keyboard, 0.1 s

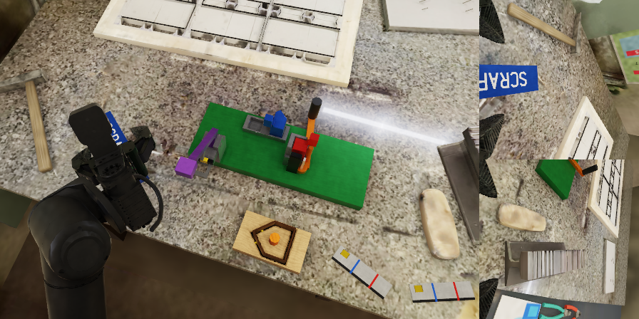R 512 632 73, -13 57 81, 99 5 13, 95. L -258 649 354, -39 59 71, 88 1 48, 87. Camera 796, 0 90 43, 100 0 0

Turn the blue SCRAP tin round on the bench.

L> d1 w2
